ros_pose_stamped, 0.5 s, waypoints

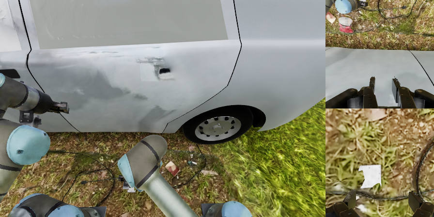R 288 207 142, -2 15 -99, 7 99 15, 86. L 372 377 907, 47 -1 -89, 0 100 -1, 31. Camera -48 -23 1409, 65 -3 -76, -3 -100 2
right_pose: {position: {x: 0.2882, y: 0.2074, z: 0.1421}, orientation: {x: -0.035, y: -0.996, z: -0.077, w: 0.012}}
right_gripper: {position: 0.0865}
left_pose: {position: {x: 0.3717, y: 0.3772, z: 0.9074}, orientation: {x: 0.001, y: 0.971, z: -0.005, w: 0.240}}
left_gripper: {position: 0.0309}

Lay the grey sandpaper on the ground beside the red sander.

right_pose: {position: {x: 0.3117, y: 0.1963, z: 0.0611}, orientation: {x: -0.022, y: -1.000, z: -0.001, w: 0.000}}
right_gripper: {position: 0.0874}
left_gripper: {position: 0.0305}
